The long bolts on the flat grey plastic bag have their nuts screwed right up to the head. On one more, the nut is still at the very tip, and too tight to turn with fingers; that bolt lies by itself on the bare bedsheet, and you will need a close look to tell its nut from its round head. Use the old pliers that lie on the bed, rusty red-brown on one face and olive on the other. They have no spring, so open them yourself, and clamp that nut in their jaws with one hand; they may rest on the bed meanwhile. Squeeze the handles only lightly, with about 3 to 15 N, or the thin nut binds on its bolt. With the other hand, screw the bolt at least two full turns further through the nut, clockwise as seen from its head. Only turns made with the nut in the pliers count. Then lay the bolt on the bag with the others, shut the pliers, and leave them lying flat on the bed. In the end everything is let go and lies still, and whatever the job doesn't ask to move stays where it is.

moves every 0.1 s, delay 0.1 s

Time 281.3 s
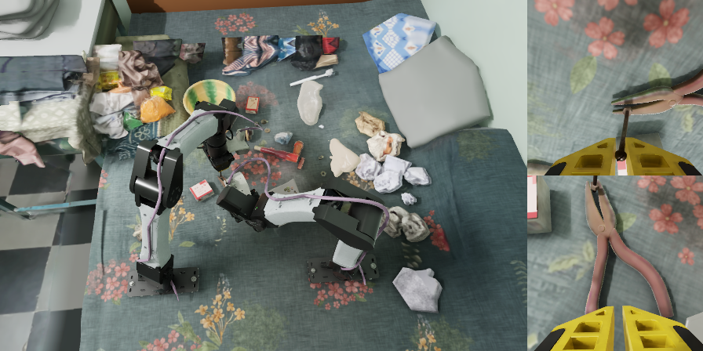C563 R475732355475581554588495547002 L458729379497600493568496426006

R492505500484498493500 L506489518508416500494
R492505500484498494500 L506489518509416499494
R492504500486497495500 L506489517509415499494
R492503500488497496500 L506489517509415499494
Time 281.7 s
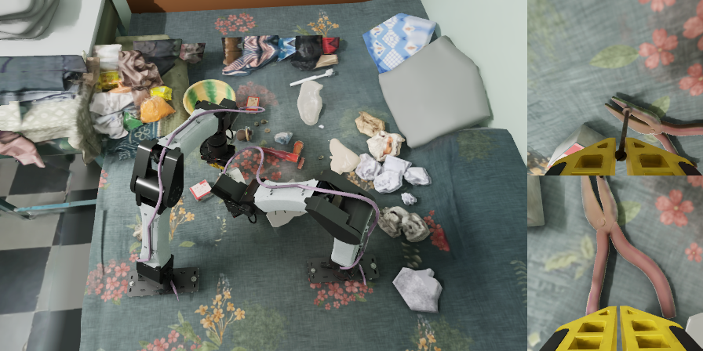C563 R475734355483590540588495548002 L458729379496600493600503497006

R492504499491497498500 L506490517509426499494
R491504500494498500500 L505489518509438499494
R491502500497498501500 L505490518509459498494
R489499502499499503500 L505490517509475498494
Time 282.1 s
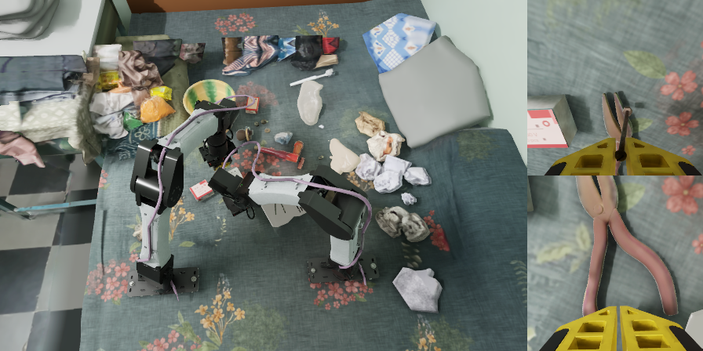C563 R476737354487594532587495549002 L459729379496600493582507557006

R487497504500499504500 L505490517509487497494
R486496505501499505500 L505490517508493497494
R486496505501499505500 L505489518508496497494
R486496505501499504500 L505489517508498497494
